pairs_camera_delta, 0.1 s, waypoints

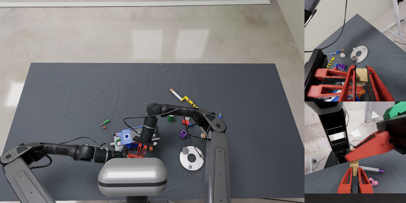R -56 253 953, -27 96 12, -95 -28 15, 10. L -60 263 927, 92 21 33, -27 96 13, 14. Camera 1208, 2 -45 -89

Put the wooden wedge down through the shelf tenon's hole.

R: position x=+0 y=+0 z=+1 rotation rx=+0.4 ry=-0.7 rz=-0.1 grip=+23 | L: position x=+0 y=+0 z=+1 rotation rx=-0.1 ry=-0.5 rz=-0.1 grip=-14
